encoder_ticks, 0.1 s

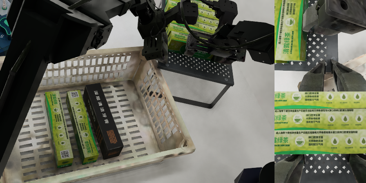R joints 17 0 38 -34 31 60, 381 -227 155, 48 -14 -87, -26 -97 1, 69. L joints -36 35 -12 -40 58 87, 374 -117 150, -14 -57 -81, -97 24 -1, 8. Camera -118 201 713, 54 -31 -78, -18 -95 26
2247,2051,2479,1657,2405,2726,69,1638,2446,1914,1598,2707,3036,8

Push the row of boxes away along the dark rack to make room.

2235,2055,2467,1654,2399,2723,69,1637,2458,1919,1606,2705,3030,6
